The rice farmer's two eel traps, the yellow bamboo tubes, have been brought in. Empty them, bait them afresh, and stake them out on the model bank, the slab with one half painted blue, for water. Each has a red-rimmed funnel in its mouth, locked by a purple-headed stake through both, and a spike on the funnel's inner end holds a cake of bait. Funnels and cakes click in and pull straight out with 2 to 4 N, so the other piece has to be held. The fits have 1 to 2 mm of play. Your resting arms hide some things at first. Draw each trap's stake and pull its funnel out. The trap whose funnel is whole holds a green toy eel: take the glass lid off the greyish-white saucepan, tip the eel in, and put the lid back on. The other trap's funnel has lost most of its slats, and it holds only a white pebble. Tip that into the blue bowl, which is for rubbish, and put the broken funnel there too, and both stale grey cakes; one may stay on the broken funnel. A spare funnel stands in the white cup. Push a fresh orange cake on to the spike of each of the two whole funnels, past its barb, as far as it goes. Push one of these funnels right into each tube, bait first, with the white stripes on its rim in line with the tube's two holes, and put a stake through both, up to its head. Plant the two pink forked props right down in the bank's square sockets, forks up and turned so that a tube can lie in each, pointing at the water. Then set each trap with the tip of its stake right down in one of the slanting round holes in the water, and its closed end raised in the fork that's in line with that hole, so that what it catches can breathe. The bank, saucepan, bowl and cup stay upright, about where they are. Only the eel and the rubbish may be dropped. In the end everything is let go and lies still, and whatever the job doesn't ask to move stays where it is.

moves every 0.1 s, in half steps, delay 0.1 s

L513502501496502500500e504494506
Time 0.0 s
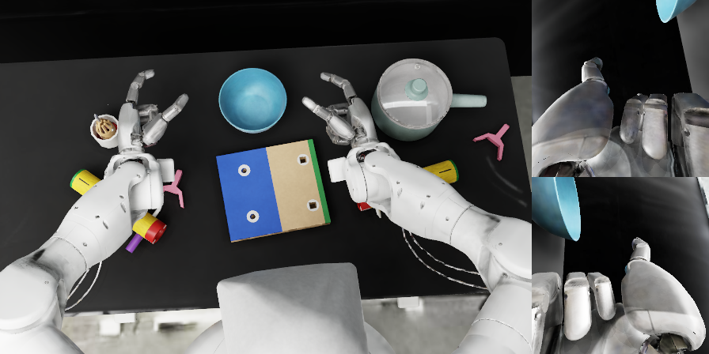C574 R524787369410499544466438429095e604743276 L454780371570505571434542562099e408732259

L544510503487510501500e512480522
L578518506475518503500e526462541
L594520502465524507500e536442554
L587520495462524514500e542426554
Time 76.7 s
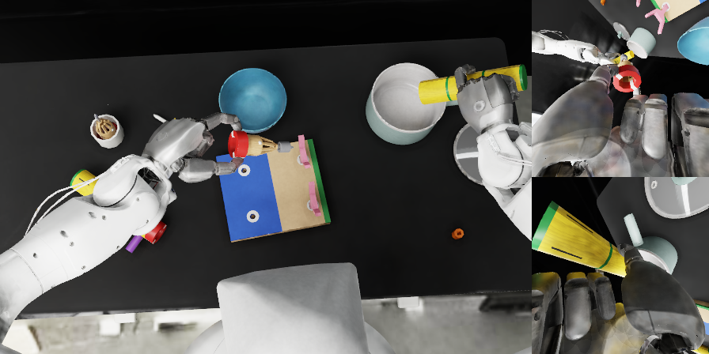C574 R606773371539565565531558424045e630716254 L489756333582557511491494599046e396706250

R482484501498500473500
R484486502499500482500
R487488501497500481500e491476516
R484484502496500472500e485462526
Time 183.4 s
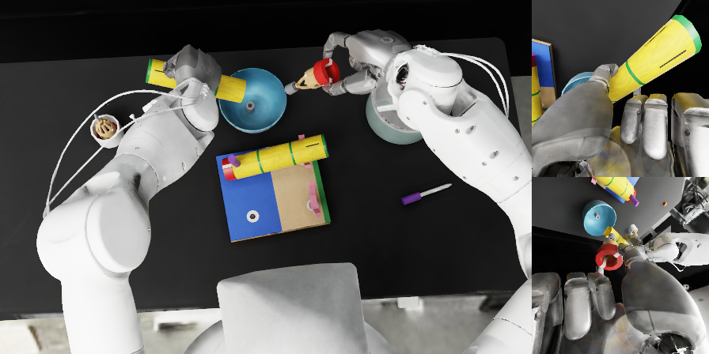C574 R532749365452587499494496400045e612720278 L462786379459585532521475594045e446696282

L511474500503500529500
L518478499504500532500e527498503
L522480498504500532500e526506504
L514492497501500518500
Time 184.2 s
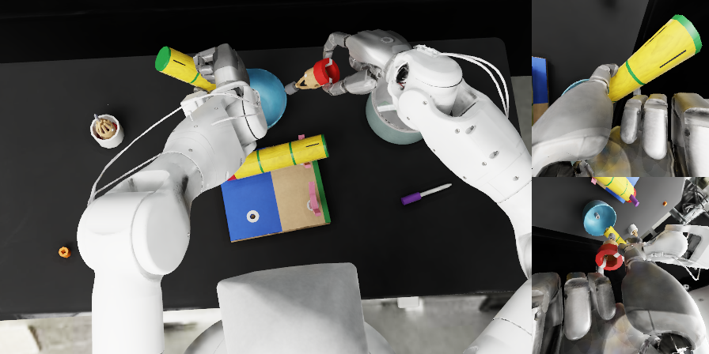C574 R532749365452587499494496400045e612720278 L468778378432564535529480593045e458696283

L512486496502498527500
L516490498501500518500
L515490500503500519500
L518484499503500529500e516526502
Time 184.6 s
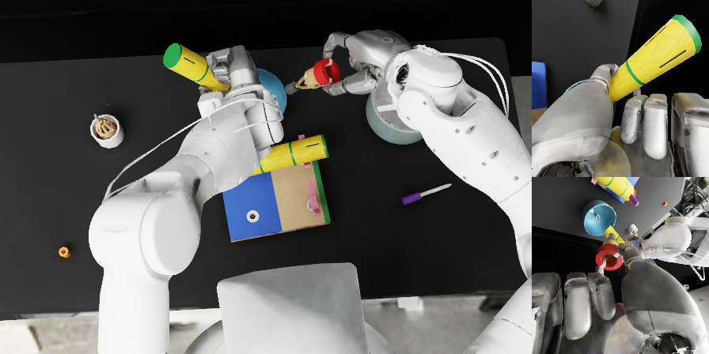C574 R532749365452587499494496400045e612720278 L470775378421550536532483593045e461699283

L516490498501502518500e498526504
L501502498
hold
hold
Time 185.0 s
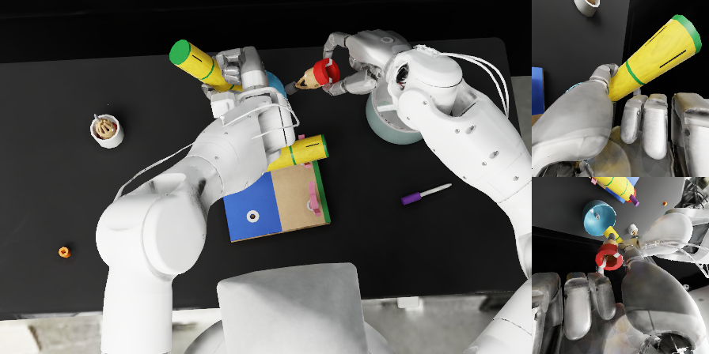C574 R532749365452587499494496400045e612720278 L472774378418544537534485593045e461700283

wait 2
L478502495494498498500e487488499
L428504481479496487500e452456495
L379500458464492472500e413420481
L367494434460490462500e395406465
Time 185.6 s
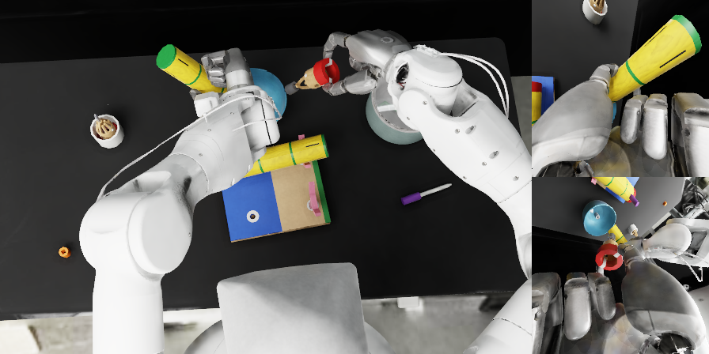C574 R532749365452587499494496400045e612720278 L462776374421554530532494595045e455695282

L395490424465490459500e403418458
L439488442478494469500e435446464
L478492476492498488500e475478483
L497498497
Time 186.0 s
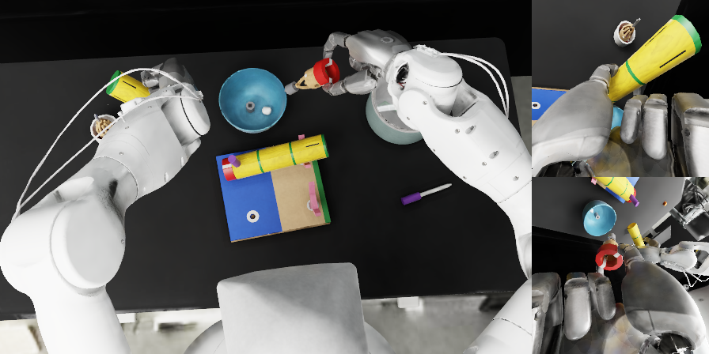C574 R532749365452587499494496400045e612720278 L445775361436576512527508596045e439681276

hold
hold
hold
L492508494500500496500e490500498
L471532481497498486500e469506491
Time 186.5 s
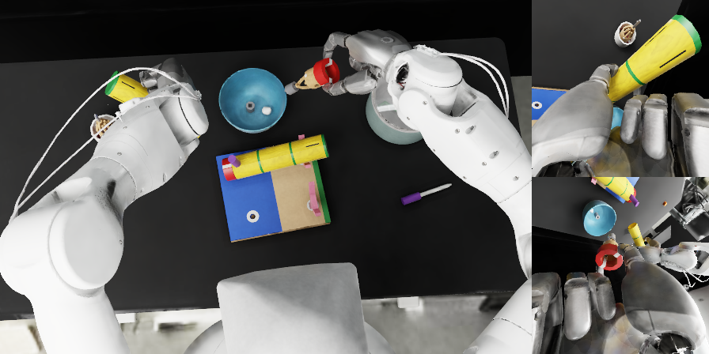C574 R532749365452587499494496400045e612720278 L444776360436576512527508596045e437681275

L447560461495494474500e442514484
L432582439496490464500e422520474
L426590422499486456500e411526465
L433590410500482452500e408530455
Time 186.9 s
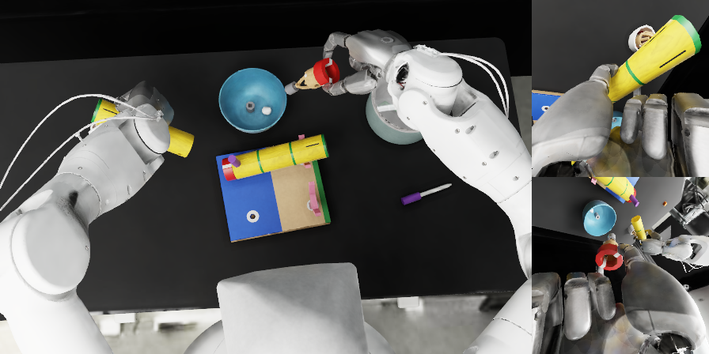C574 R532749365452587499494496400045e612720278 L434789351454588507524505597045e426684271

L447580404501480455500e414530451
L459564410502480460500e429528451
L473546428503482467500e446522458
L485526457504490480500e468516474
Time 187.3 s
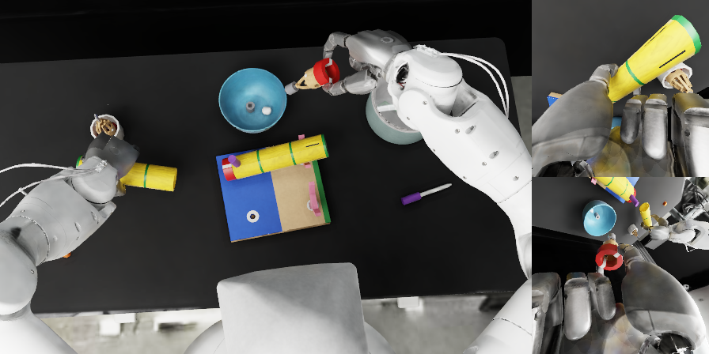C574 R532749365452587499494496400045e612720278 L424806330486599504510497599045e409690262

L494510484503496493500e488506488
hold
hold
hold
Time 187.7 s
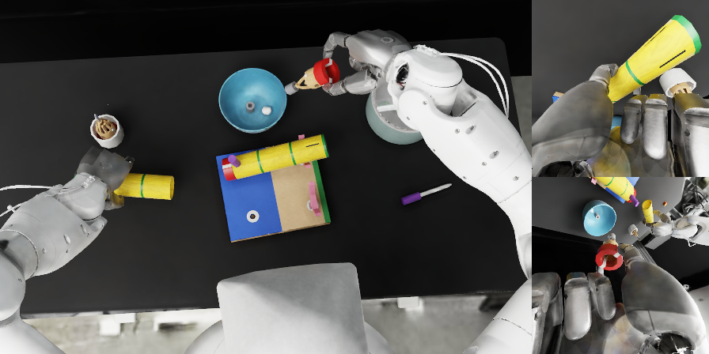C574 R532749365452587499494496400045e612720278 L424807328489599505508496600045e406692260

hold
L500512500
L500524500
L501528498
L501528498
L500528500
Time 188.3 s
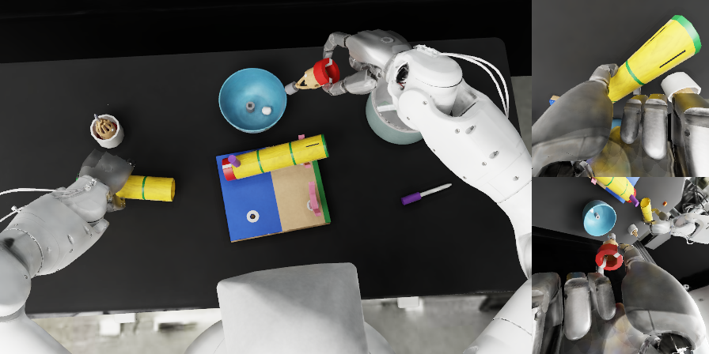C574 R532749365452587499494496400045e612720278 L424812328489599505508496600045e407695262

L500518500
L500512500
L500510500
L500508500498500499528
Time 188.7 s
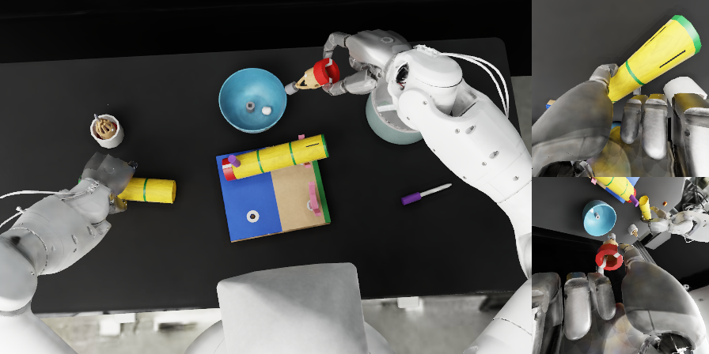C574 R532749365452587499494496400045e612720278 L424815328489599505508496600045e408697263

L502502501498500499528
L501500498499500502516
hold
hold
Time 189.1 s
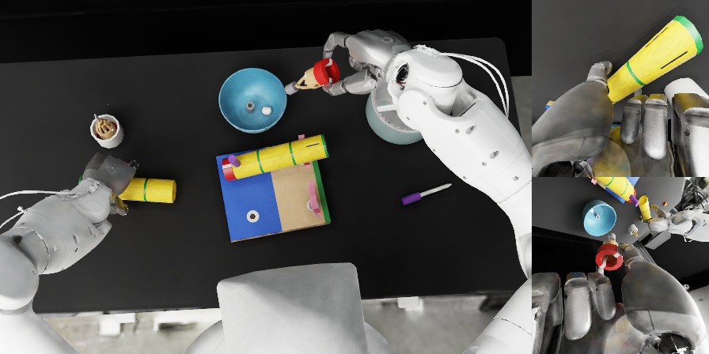C574 R532749365452587499494496400045e612720278 L424816328488599505508496600067e408698263

hold
hold
L502488501
L502476501
L502472501
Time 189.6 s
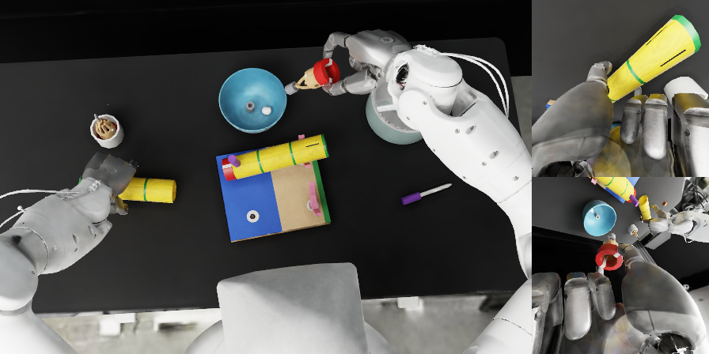C574 R532749365452587499494496400045e612720278 L424814328488599505508496600067e408696262

L503472499
L503476499
L502476501
L502474501
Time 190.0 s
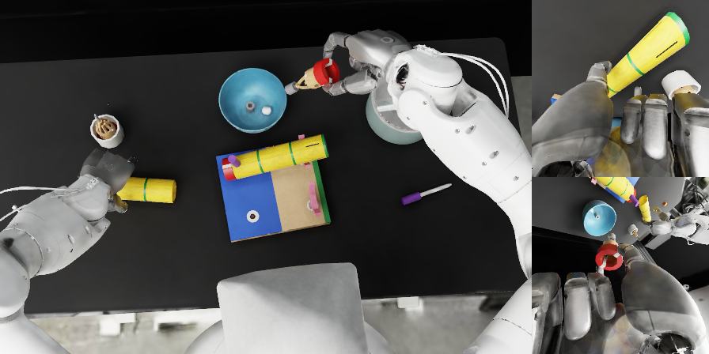C574 R532749365452587499494496400045e612720278 L425808328488599505508496600067e407692260

L502472501
L501482498
L500494500
hold
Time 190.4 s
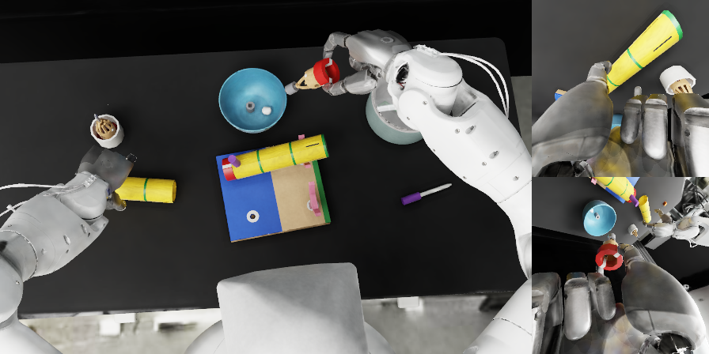C574 R532749365452587499494496400045e611721278 L425805328488599505508496600067e406689259

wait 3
R495510507502500501500e497504503
R484536524508500501500e485514511
R469570539515500500500e470528520
R454598544523496497500e457540525
